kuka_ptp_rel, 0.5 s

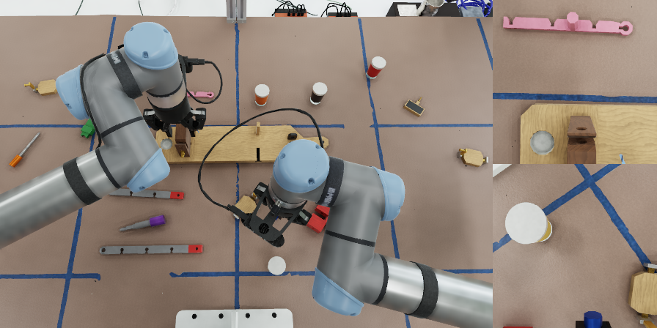R joints 23 -56 103 -94 104 -71, 332 -99 73, 0 1 -100, 58 82 0, 16. L joints -40 -136 -83 -90 -116 299, 530 132 97, 0 1 -100, 1 -100 -1, 50. Camera 173 -11 813, 35 -2 -94, -2 -100 2

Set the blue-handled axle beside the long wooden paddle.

R: PTP_REL {A1 -2.63, A2 14.26, A3 -15.04, A4 1.13, A5 -1.92, A6 1.96}
R: GRIP(0.1)
L: PTP_REL {A1 -0.08, A2 8.32, A3 -7.27, A4 -7.12, A5 4.50, A6 -26.94}
